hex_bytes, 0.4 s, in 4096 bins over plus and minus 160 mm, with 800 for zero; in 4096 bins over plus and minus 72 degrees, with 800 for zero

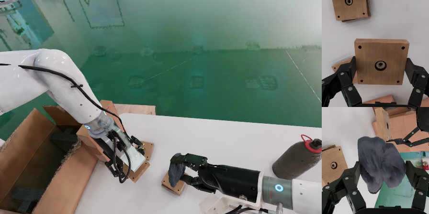R -10 532 199, -82 43 38, -26 -87 41, 73. L -161 574 226, 16 98 -9, -64 3 -76, 79. Camera 712, -9 75 66, 99 12 0

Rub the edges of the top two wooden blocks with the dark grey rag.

73969E63593F7AF943A7373F81B8AA7EE7D295A995
